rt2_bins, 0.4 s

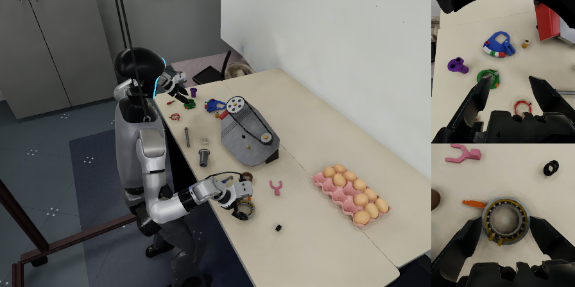R 247 -287 18, 63 -15 -76, -25 -97 -2, 72. L 251 333 83, 69 -18 -70, -24 -97 1, 66. Camera -68 -805 863, 28 68 -67, 93 -38 0

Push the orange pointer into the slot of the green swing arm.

0 135 124 138 128 128 128 156 128 128 128 128 128 128 49
